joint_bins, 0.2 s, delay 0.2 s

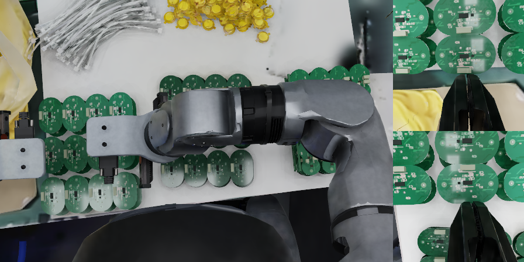R joints -72 -16 70 -7 66 71 -4, 186 76 35, 1 40 -92, 100 -2 1, 0. L joints -56 99 -92 -11 -24 -11 -34, 180 220 33, 10 -40 -91, -99 1 -12, 0. Camera 100 -2 726, 15 -1 -99, -6 -100 0

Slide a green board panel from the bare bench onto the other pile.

128 127 128 128 128 127 129 0 128 128 128 128 128 127 128 0
